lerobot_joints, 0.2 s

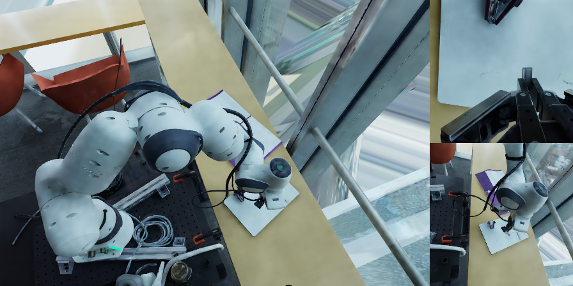R joints 11 46 -15 -112 28 156 33, 592 -54 78, 3 2 -100, 85 53 3, 10. Camera 290 -291 1107, 17 48 -86, 94 -33 0
{"j1.pos": 11.1, "j2.pos": 46.1, "j3.pos": -14.5, "j4.pos": -112.2, "j5.pos": 27.9, "j6.pos": 156.2, "j7.pos": 33.2, "grip.pos": 11}

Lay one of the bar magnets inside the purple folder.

{"j1.pos": 22.2, "j2.pos": 46.8, "j3.pos": -17.0, "j4.pos": -108.8, "j5.pos": 25.1, "j6.pos": 151.6, "j7.pos": 45.9, "grip.pos": 0}
